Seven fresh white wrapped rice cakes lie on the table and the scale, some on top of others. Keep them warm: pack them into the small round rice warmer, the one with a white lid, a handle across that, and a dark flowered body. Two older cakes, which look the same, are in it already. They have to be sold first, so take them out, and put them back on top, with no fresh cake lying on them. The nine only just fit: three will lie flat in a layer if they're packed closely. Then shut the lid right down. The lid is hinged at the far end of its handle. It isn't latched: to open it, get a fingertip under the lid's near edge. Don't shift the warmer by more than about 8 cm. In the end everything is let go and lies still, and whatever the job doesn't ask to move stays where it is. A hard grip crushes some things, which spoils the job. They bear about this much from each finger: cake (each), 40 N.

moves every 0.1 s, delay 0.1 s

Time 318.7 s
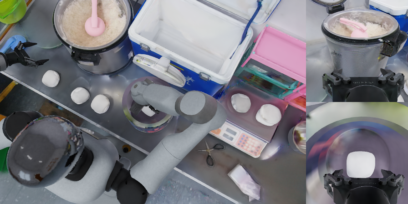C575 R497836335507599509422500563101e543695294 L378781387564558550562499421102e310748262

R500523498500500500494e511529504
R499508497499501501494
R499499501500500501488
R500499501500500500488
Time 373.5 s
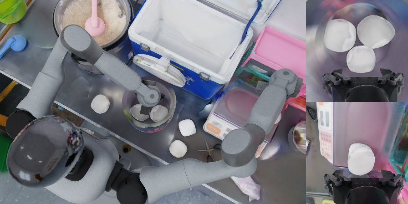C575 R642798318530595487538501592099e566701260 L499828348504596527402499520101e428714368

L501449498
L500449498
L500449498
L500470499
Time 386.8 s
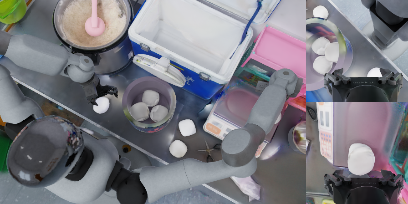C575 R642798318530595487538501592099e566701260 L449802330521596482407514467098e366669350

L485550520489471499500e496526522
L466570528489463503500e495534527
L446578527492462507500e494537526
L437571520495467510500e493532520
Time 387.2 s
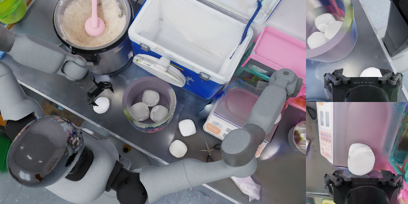C575 R642798318530595487538501592099e566701260 L441823339529594481429508430098e364678357

L450548509497479508500e495522512
L478520503499492504500e498509505
L496504501
hold
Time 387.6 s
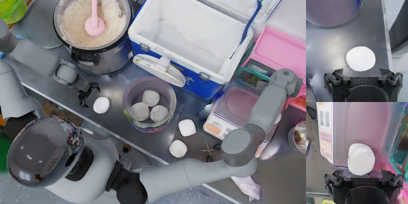C575 R642798318530595487538501592099e566701260 L425839342525596485448500414098e362687362

hold
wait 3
L506504496500494499500
L513509492499488499500
L515511487498486498500
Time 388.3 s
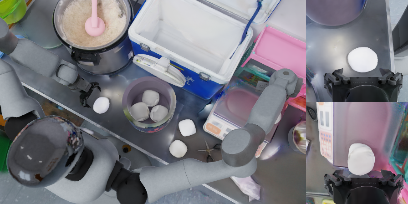C575 R642798318530595487538501592099e566701260 L428841341526596487456500410098e362690364

L516511488499486498500
L509522490499491499500
L505531493
L501525499
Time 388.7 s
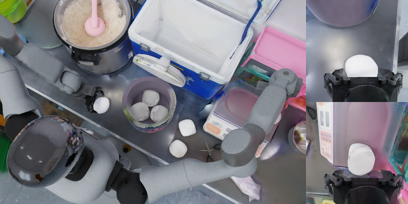C575 R642798318530595487538501592099e566701260 L432847338530595489468499405098e362699368

L501510502501500500494
L501502502501500500494
L501500500500500500488
L501500500500500500488
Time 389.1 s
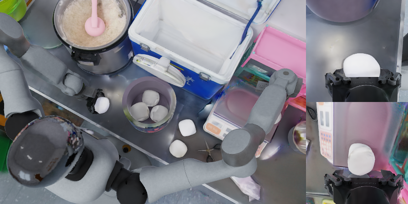C575 R642798318530595487538501592099e566701260 L432852338530595490469499405093e365703370

L500500500500500500488
L500500500500500500488
L500500500500500500494
L500500500500500500494
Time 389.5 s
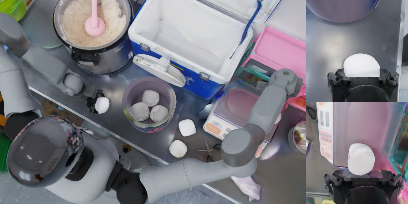C575 R642798318530595487538501592099e566701260 L433852338529595489469499405087e365703370

L500485500500500500494
L500470500500500500504
L501462499
L500463498
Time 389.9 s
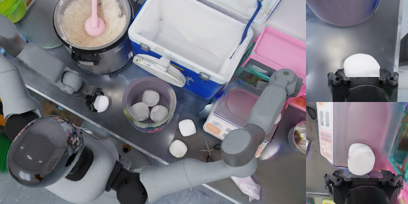C575 R642798318530595487538501592099e566701260 L432844338529595490469499405087e362698367

L500478498
L501492498
L499500498
hold
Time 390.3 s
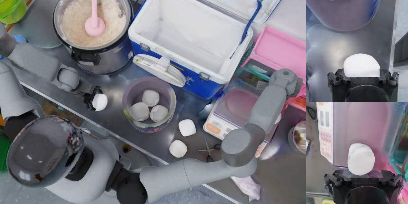C575 R642798318530595487538501592099e566701260 L432837338529595490469499405087e358691362

hold
L506491503501501500500e502493497
L521467510502502502500e508477491
L539437513503504503500e515458480
L548415505504506503500e518445469
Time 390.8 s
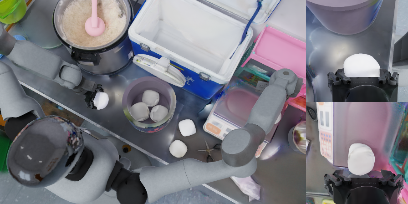C575 R642798318530595487538501592099e566701260 L437828339526596489468498405087e360685359

L541410489504507504500e516444461
L528422476502506504500e512454460
L515450479501504503500e507471472
L507480492e504488488
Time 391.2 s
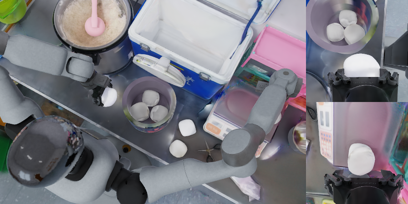C575 R642798318530595487538501592099e566701260 L450797333519598489461498408087e365667347

L502496500
hold
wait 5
L511500505502500500500e512498502
L540503514503501498500e540496510
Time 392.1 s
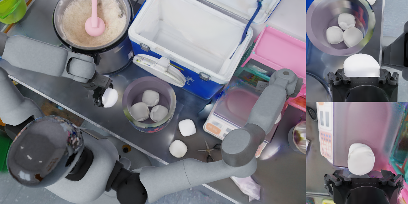C575 R642798318530595487538501592099e566701260 L451794332518598490460498408087e369664345

L578507517503502495500e574500519
L610512506502503492500e596510522
L623515483499505490500e602523519
L612515465496505490500e588530513
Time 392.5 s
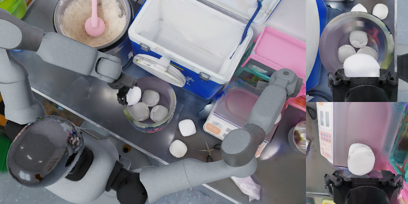C575 R642798318530595487538501592099e566701260 L484798334525597492457504410087e395665350

L576510468496503493500e557525506
L534503485498501497500e524512502
L509500498
hold
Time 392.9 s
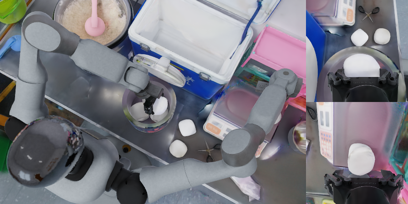C575 R642798318530595487538501592099e566701260 L509802325532594488454504411087e417673353

hold
hold
L501515499
L502529499
L500535500
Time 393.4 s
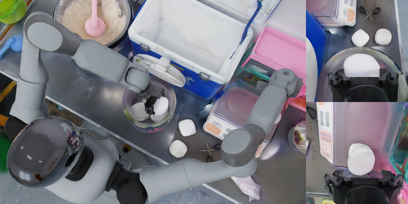C575 R642798318530595487538501592099e566701260 L510805325532594488454504411087e419675354

L502534501
L503536501500499499500
L502535500
L501535499e509532515
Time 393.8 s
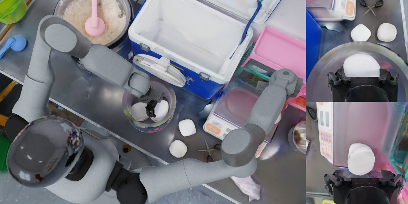C575 R642798318530595487538501592099e566701260 L511819325533594488454504411087e425684357

L502535500e508537516
L502534498
L502518499499500500516
L501506500500500500516
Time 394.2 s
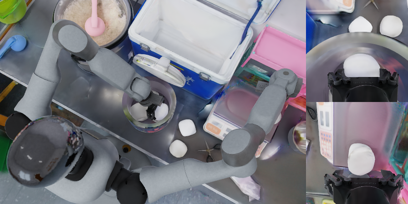C575 R642798318530595487538501592099e566701260 L511832324532594487454504411088e429695362

L501499501500500500513
hold
hold
hold
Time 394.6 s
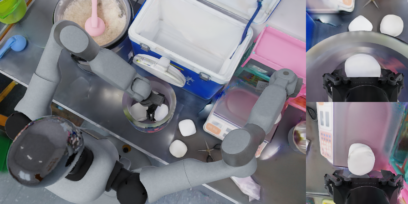C575 R642798318530595487538501592099e566701260 L511833324532594487455504411101e429695362

hold
L500480500
L500460500
L501448501e476470496
L497450501e475469493
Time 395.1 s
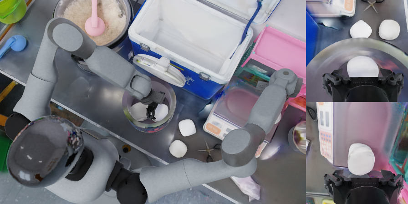C575 R642798318530595487538501592099e566701260 L511823325532594487455504411101e426689360

L496450501
L496450501
L498471501
L500491500e498489492
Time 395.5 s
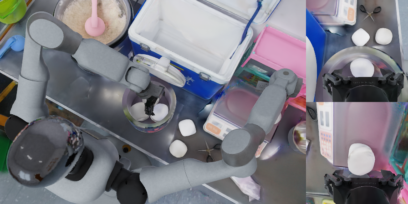C575 R642798318530595487538501592099e566701260 L510803325532594487454504411101e417678357

L498502499e502494494
L498501500
L498501500
hold
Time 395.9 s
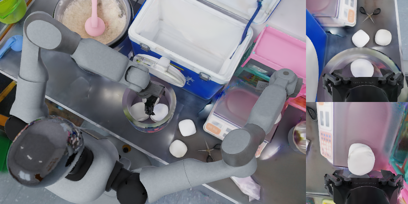C575 R642798318530595487538501592099e566701260 L510802325532594487454504411101e416676356

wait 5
L499499500e497501502
L495496498498502499500e490503506
L490492495496504498500e479506512
L483489493494506497500e469510517
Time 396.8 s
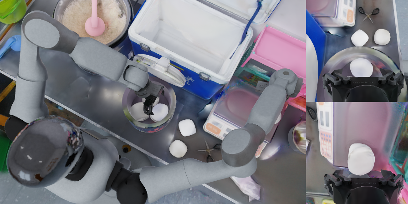C575 R642798318530595487538501592099e566701260 L509801325533593485453503412101e413677357

L477486492492507497500e460515520
L471484492492508497500e451519521
L465483494492509496500e445524519
L459483494493510496500e438528516
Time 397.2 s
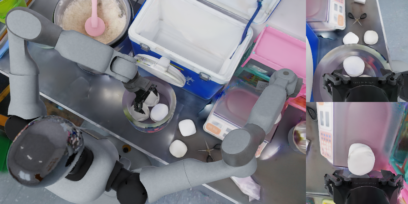C575 R642798318530595487538501592099e566701260 L498795323535590472444497418101e396684365

L454484498494509496500e434532511
L451487500496508496500e431535505
L447491504498507496500e430538498
L445495504499507497500e431539490
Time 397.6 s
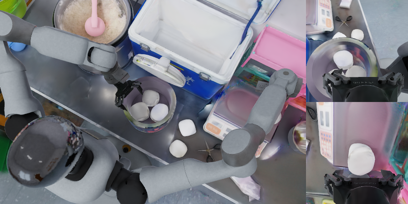C575 R642798318530595487538501592099e566701260 L479790324536585462433495426101e369696368

L444499507501505499500e435539483
L445503508503503500500e439537477
L447506508504501501500e444535472
L450508507504500502500e451532469
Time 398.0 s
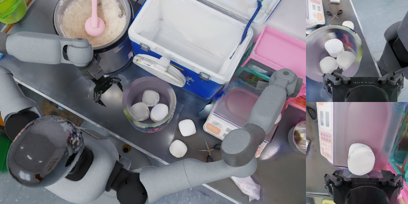C575 R642798318530595487538501592099e566701260 L453790329534587464429498430101e340713360

L455508507504499502500e458528468
L460508506504498503500e465523469
L467507504503498503500e474518474
L476505502502498502500e481513480
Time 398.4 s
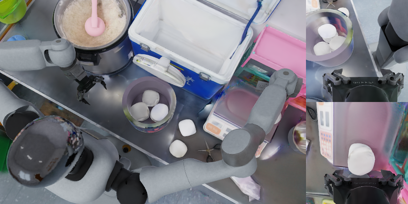C575 R642798318530595487538501592099e566701260 L438794332531590469430499428101e327722350

L487503501e489508487
L495501501e496503495
hold
hold
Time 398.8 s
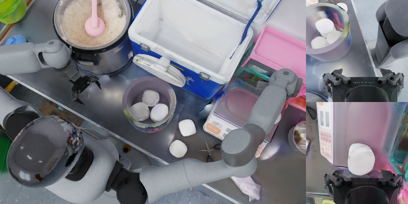C575 R642798318530595487538501592099e566702260 L433795333531590470431500428101e322725345

hold
hold
R504514498499496499500
R508529496499491498500
R504527493499493500500
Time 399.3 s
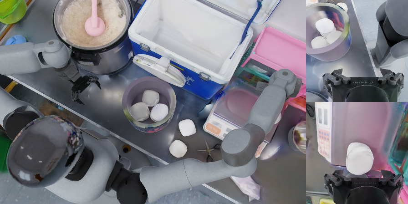C575 R644800319532594489534500594099e566702260 L433795333531590470431500428101e322725345

R500527494
R501531499
R500526498
R500510498499500500494
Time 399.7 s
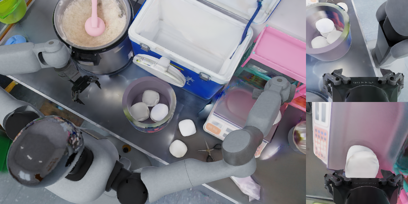C575 R644812317532594489530501595099e567707261 L433795333531590470431500428101e322725345

R501499501500500499494
R501499501500500500488
R500500501500500500488
R500500500500500500488
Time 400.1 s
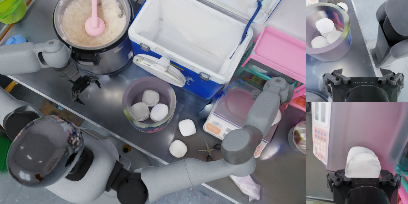C575 R645813317532594489530501595087e568708261 L433795333531590470431500428101e322725345

R500501500500500500488
R499501500500500500488
R500501500500500500488
R500501499500500500488
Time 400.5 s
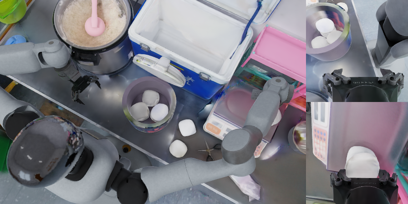C575 R645813317532594489530501595080e568708261 L433795333531590470431500428101e322725345

R499501499500500500488
R499501499500500500494
R500501499500500501494
R499486500500500501494
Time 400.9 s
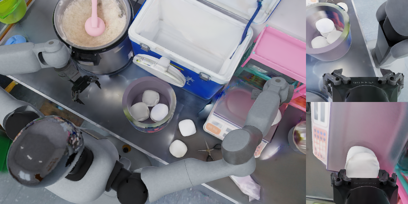C575 R645813317532594489530500595079e568707261 L433795333531590470431500428101e322725345

R499471500500500500504
R501460502
R502458502
R502474501
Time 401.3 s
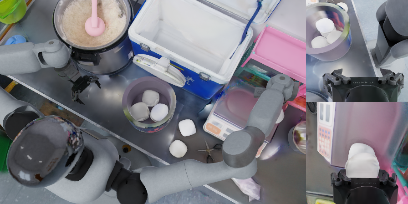C575 R644803317532594489530501595079e567703259 L433795333531590470431500428101e322725345

R502489502
R501498501
R501498500
R501497501
R501497501
R501498501
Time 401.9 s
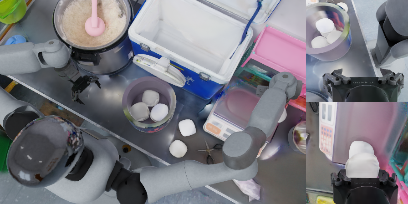C575 R644799317532594489530501595079e566701258 L433795333531590470431500428101e322725345

hold
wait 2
R497500500e500500500
R489502500499498502500e500498497
R476506498498496506500e501496492
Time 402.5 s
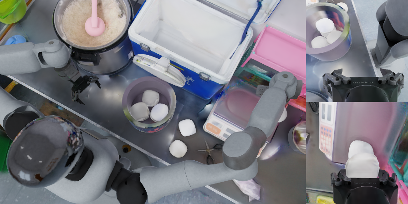C575 R643798317532594489530501595079e566701257 L433795333531590470431500428101e322725345

R463509497498494508500e501495487
R452509497498492509500e501492481
R441508496498489511500e501491478
R432506495498487512500e501491475
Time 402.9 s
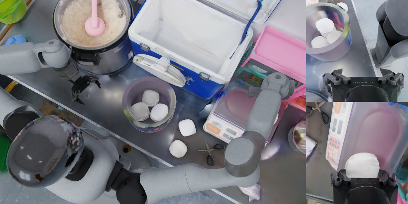C575 R628801316523597489521506598079e567698252 L433795333531590470431500428101e322725345

R425503492497486513500e500492473
R418500489497483513500e500493472
R415497486497482512500e499493470
R414495482497481511500e499495469
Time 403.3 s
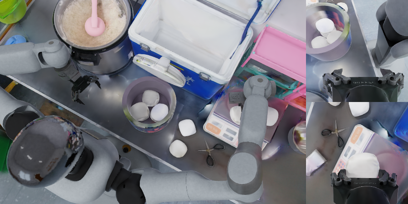C575 R599801313508599488499512599079e567695242 L433795333531590470431500428101e322725345

R415492479498479510500e499497469
R419490475498478508500e498499469
R424490472498479507500e498500471
R430490470499479506500e498502473
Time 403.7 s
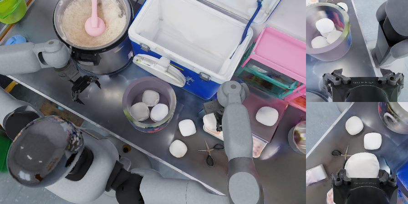C575 R563797303499599485466514593079e566694229 L433795333531590470431500428101e322725345

R438491469499480504500e498503474
R447492470499482503500e498504478
R456494472499484502500e498504482
R465496476500487501500e498504485
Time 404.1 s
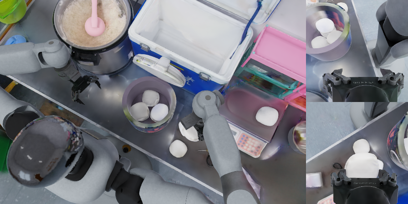C575 R544794293499599484446513583079e565695221 L433795333531590470431500428101e322725345

R475497482500490501500e499503489
R485499488500494500500e499502493
R493500495e500501498
R497501498
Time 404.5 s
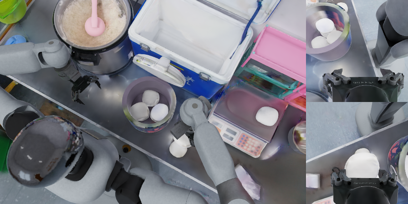C575 R536793287500599484437513576079e565696217 L433795333531590470431500428101e322725345

hold
R499501498
R498501498
R498501498
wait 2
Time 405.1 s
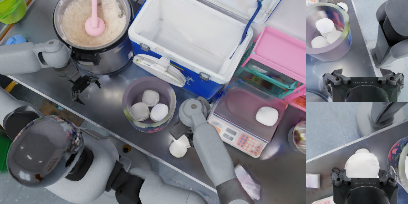C575 R536793286501599484437513576079e565695218 L433795333531590470431500428101e322725345

hold
R501500505500500499500e500496507
R503500521502498494500e499486523
R503501545506496489500e496475545
R494503566510491487500e491470565
R479507581513486487500e486473580
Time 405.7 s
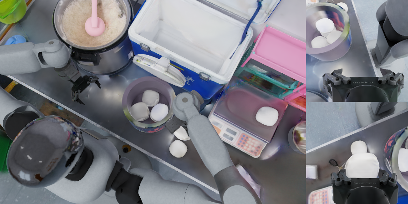C575 R536793299511599490435515575079e563690230 L433795333531590470431500428101e322725345

R457511589516482490500e480481589
R434515588516479495500e475491589
R421516576515479499500e472501581
R424514556512482502500e475506564
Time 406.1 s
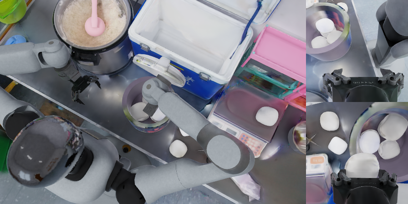C575 R517798334522596518420508559079e556683262 L433795333531590470431500428101e322725345

R447509531507488503500e483506538
R478503513503495502500e493503515
R496500505
R500499503
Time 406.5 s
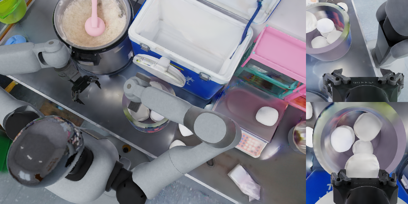C575 R500801345516594529412501548079e550685277 L433795333531590470431500428101e322725345

R500499502
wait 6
R500515502
R500530503
R500537498
R500537499
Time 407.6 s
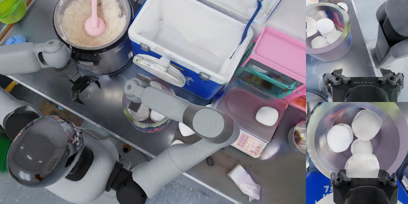C575 R500807347516594530412500548079e550688281 L433795333531590470431500428101e322725345

R500538501
R501536500
R501536499
R501537500
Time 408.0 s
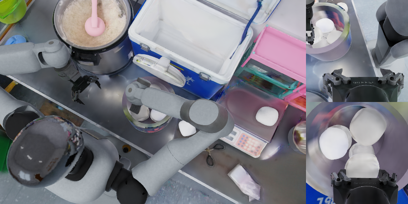C575 R499821348516594530412500548079e549696288 L433795333531590470431500428101e322725345

R501537499e502531515
R501521498499500499518e503522507
R501508499499501500518
R500500500500500500514
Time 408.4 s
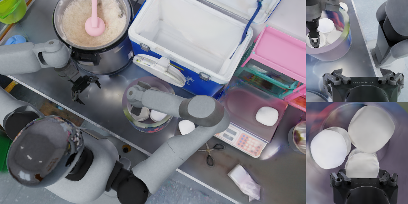C575 R500832348517594529412501548087e549704293 L433795333531590470431500428101e322725345

R501501498499500500505
R500501497
R500501497
hold
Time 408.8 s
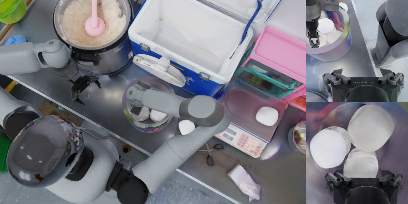C575 R500832348516594529412501548097e549703292 L433795333531590470431500428101e322725345

R500481499
R500460498
R499447502
R498447500
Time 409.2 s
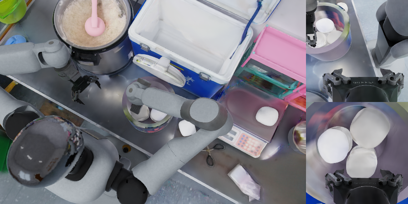C575 R500822347517595528412501548097e550698289 L433795333531590470431500428101e322725345

R498448499
R498448499
R499468500
R499488501
